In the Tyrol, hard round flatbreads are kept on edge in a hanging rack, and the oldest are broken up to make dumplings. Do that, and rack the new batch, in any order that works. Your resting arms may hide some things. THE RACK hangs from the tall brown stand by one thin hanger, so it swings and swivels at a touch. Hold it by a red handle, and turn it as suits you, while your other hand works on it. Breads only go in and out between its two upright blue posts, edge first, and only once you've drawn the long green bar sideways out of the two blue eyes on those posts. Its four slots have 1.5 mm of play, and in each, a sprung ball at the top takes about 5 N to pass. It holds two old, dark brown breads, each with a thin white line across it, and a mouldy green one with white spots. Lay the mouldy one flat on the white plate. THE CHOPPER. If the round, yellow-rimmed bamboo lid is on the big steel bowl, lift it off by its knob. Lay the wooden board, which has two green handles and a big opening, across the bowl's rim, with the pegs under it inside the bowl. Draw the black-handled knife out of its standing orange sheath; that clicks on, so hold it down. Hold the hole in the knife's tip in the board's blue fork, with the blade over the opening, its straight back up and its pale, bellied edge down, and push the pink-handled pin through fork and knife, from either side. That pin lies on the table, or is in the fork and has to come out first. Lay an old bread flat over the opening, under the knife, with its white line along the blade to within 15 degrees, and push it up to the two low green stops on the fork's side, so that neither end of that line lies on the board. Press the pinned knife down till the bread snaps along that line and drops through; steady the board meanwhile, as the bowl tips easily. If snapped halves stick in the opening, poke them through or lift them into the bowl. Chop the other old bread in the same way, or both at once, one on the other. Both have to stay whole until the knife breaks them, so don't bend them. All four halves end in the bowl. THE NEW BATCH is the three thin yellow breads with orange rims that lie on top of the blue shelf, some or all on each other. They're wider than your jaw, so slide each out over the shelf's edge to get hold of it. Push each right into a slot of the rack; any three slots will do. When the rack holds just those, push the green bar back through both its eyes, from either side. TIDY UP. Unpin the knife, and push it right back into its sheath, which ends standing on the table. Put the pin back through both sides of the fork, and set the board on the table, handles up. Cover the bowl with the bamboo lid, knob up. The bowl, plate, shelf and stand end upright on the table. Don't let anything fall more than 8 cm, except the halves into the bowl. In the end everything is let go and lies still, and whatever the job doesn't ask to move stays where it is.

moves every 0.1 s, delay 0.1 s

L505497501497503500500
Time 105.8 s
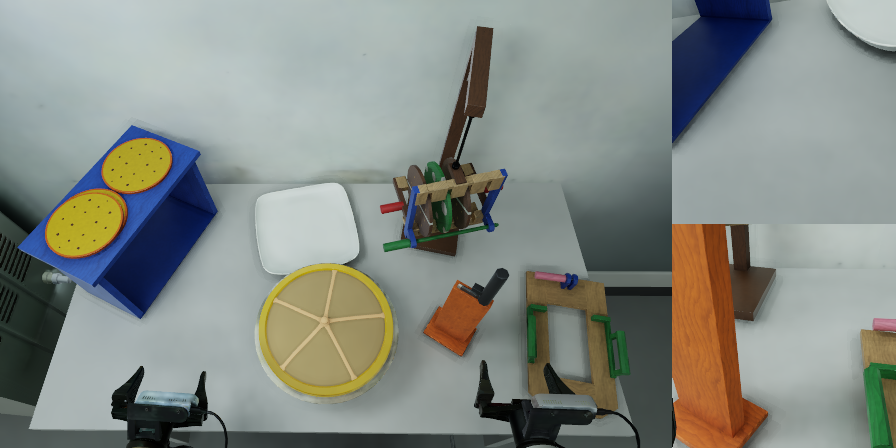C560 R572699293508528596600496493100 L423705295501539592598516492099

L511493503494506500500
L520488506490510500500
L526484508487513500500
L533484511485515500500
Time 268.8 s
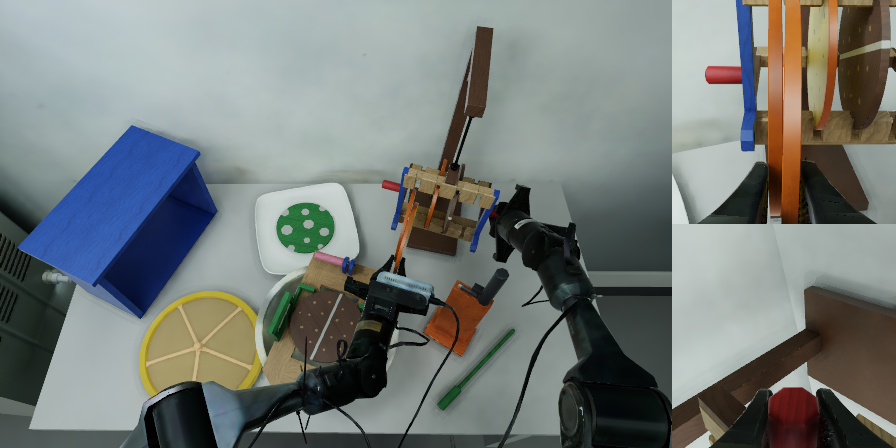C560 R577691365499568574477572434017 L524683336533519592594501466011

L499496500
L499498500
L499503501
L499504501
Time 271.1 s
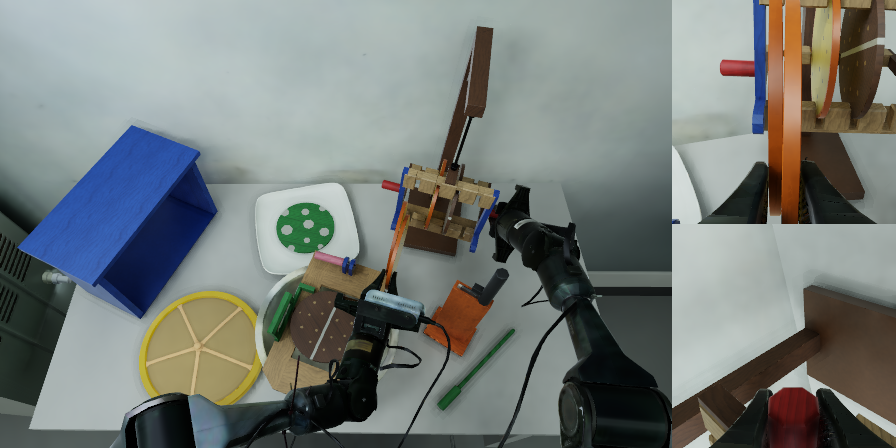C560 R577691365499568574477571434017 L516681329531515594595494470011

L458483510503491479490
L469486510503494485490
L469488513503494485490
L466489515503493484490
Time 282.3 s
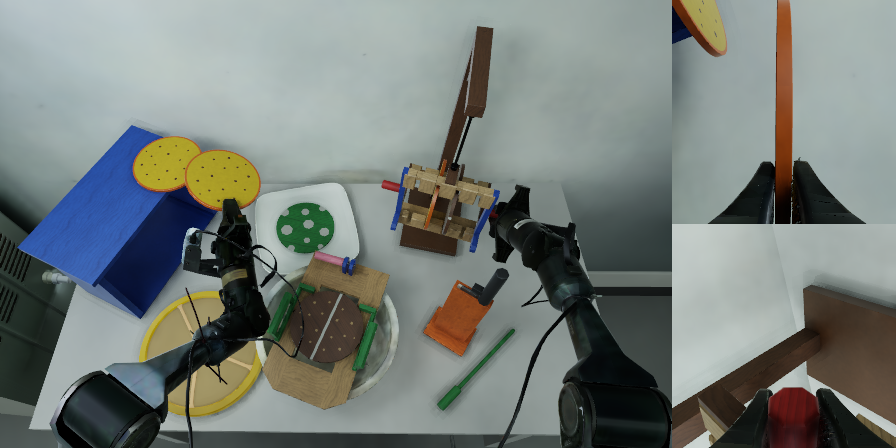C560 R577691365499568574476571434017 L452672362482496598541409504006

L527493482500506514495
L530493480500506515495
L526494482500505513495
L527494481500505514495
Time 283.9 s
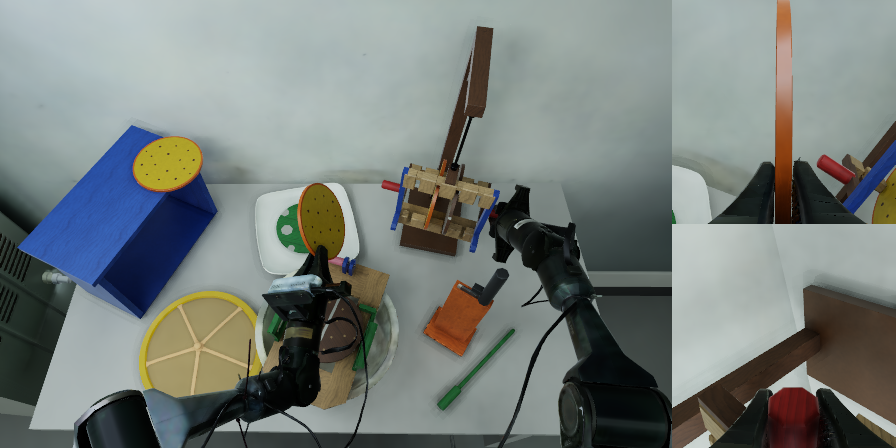C560 R577691365499568574476571434017 L493675338518497598586453483006

L533503484501505516495
L529503486501505514495
L532504486501505515495
L534505486501506516495
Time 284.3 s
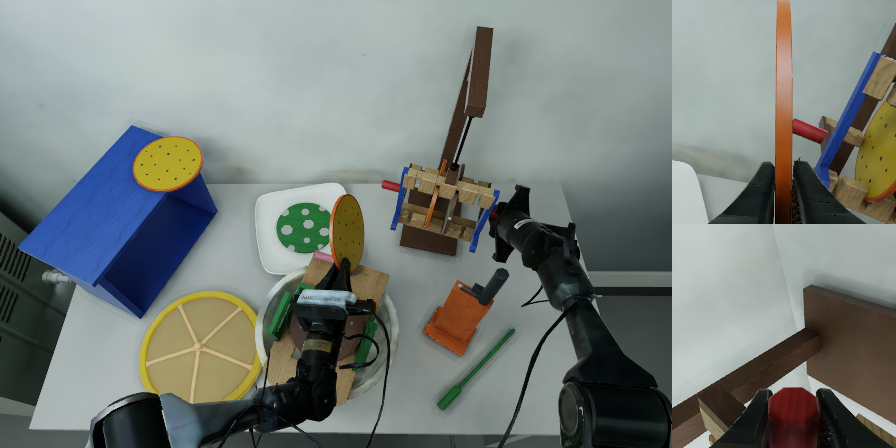C560 R577691365499568574476571434017 L502677333524499597592468477006

L529504488501505514495
L532507490501505515495
L533508493501505515495
L529507494501504513495
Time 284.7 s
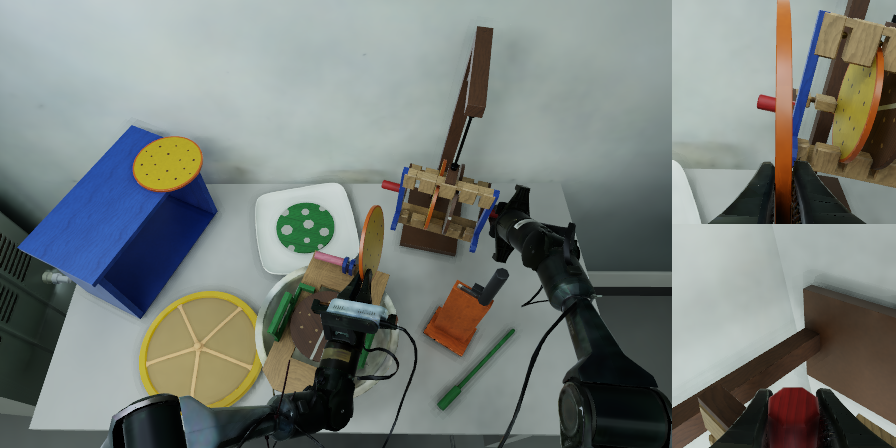C560 R577691365499568574476571434017 L512679329530501595594485470006

L525506500500503512495
L520506505500502510495
L517505508500502508495
L514504507500501507495
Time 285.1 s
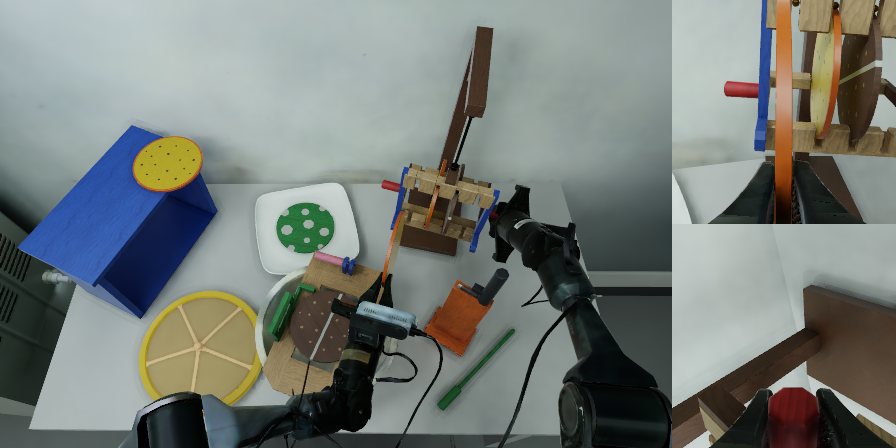C560 R577691365499568574476571434017 L520682329534505594594498466006

L509501508499500504495
L505498510
L502497512
L502497512
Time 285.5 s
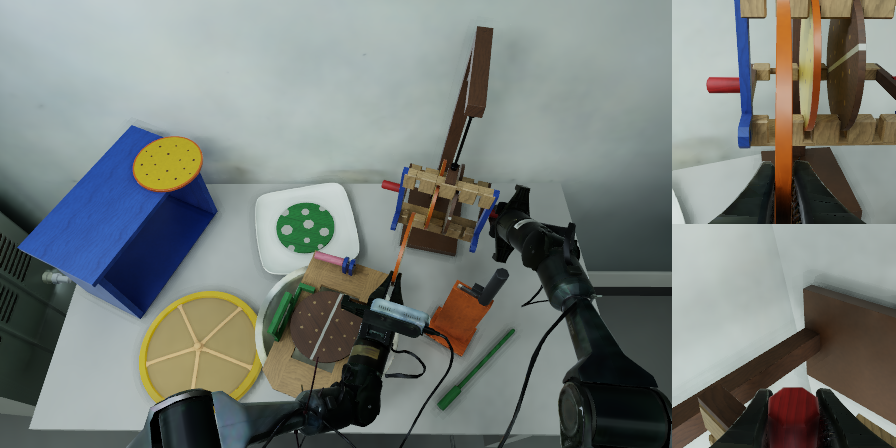C560 R577691365499568574476571434017 L523683330534506594594502466006

L502498512
L502497510
L501497507
L501496505
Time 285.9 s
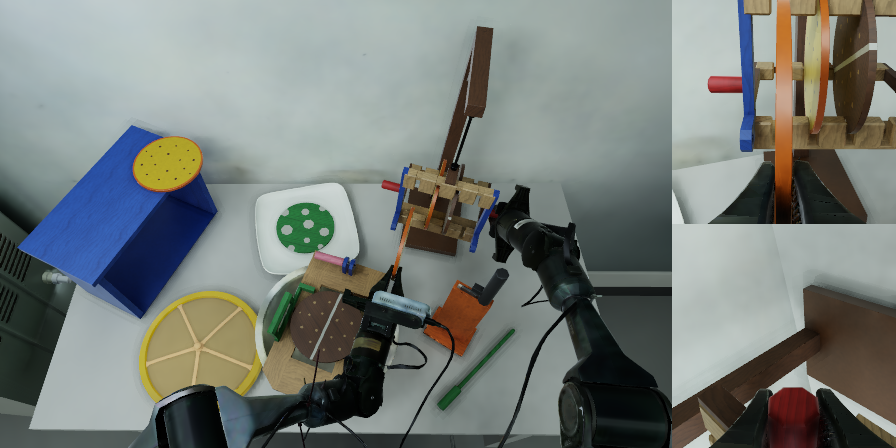C560 R577691365499568574476571434017 L523684333533507594594501467006

L501495503
L501495503
L501495503
L501495503
L501496502
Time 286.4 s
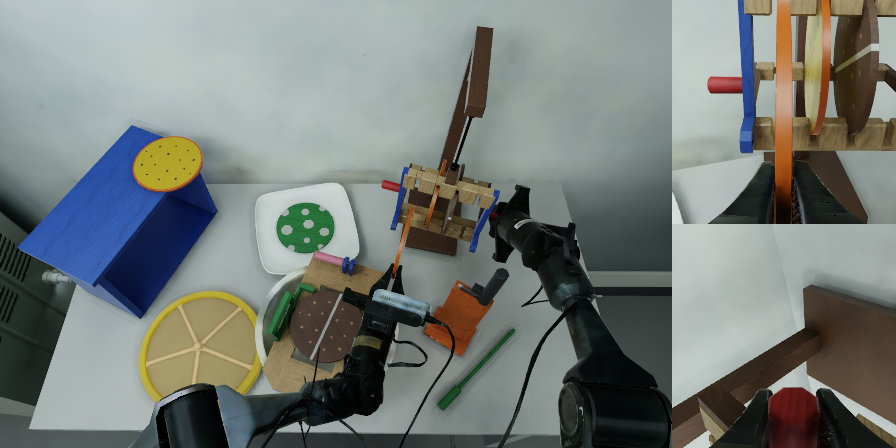C560 R577691365499568574476571434017 L523684334533507594594501466006

L500497501
hold
hold
hold
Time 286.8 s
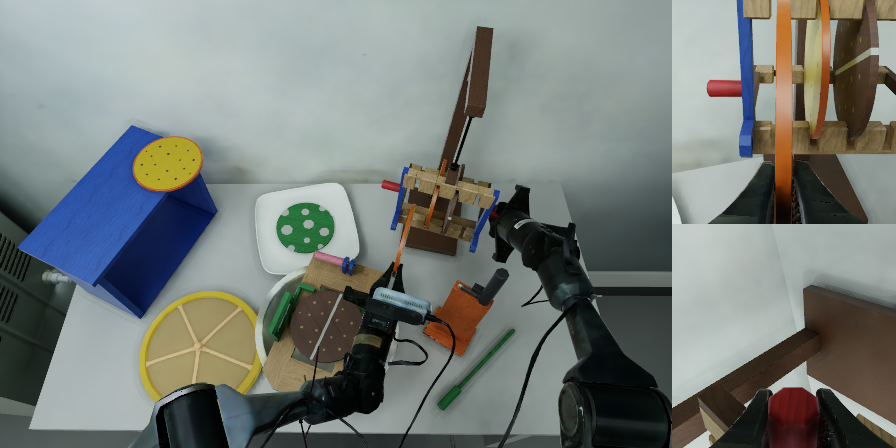C560 R577691365499568574476571434017 L523683334534507594594501466006

L500498503501501500506
L500497506
L500498506
L500498507
L501498507
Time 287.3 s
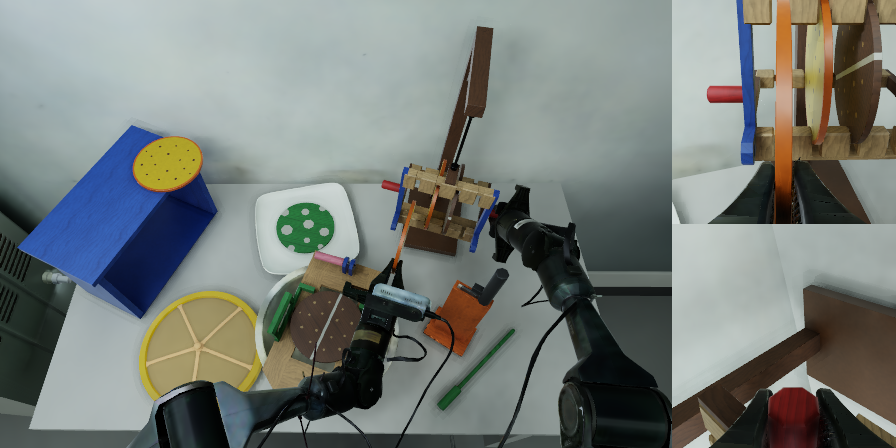C560 R577691365499568574476571434017 L523683336534506594594502466006

L501499507
L502501507
L502502508
L502503507
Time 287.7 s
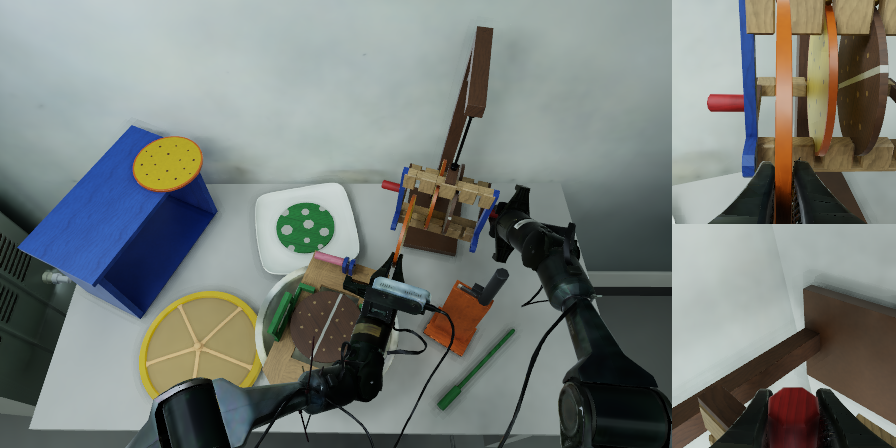C560 R577691365499568574476571434017 L524682338534506594594501466006

L503503507
L503503508
L503503507
L503503507
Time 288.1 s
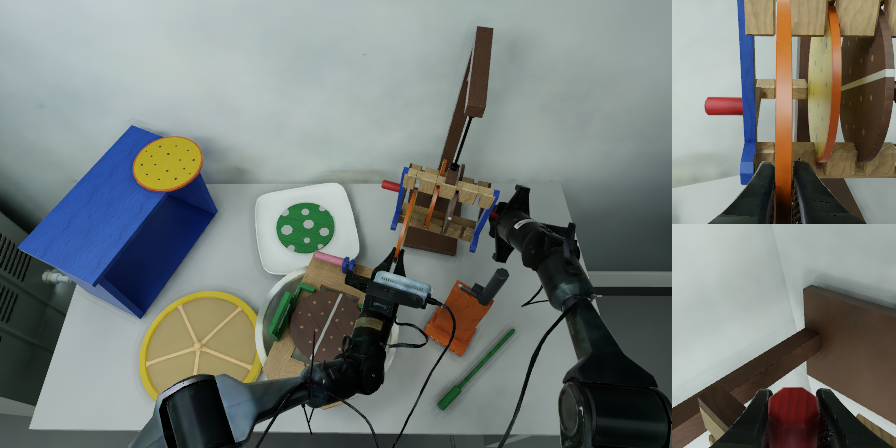C560 R577691365499568574476571434017 L525682341534506594594501466006

L503502507
L503502507
L503503507
L503503508
